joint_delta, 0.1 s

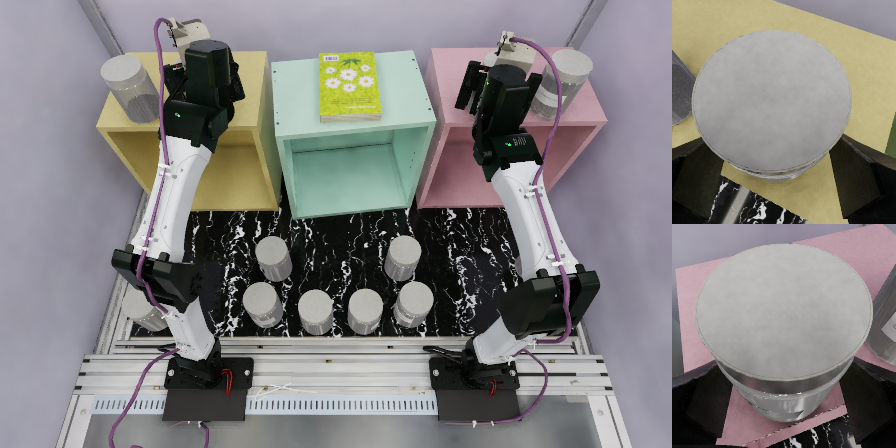R joints 7 93 100 -17 26 3, 497 -317 400, 93 -33 -16, -33 -94 2, 81. L joints -14 106 128 -44 -36 -13, 496 281 410, 87 40 -30, 41 -91 -1, 80. Camera -144 4 974, 49 1 -87, 0 -100 -1

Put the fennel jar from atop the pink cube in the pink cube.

R504511573420504503469 L494538621401493499468
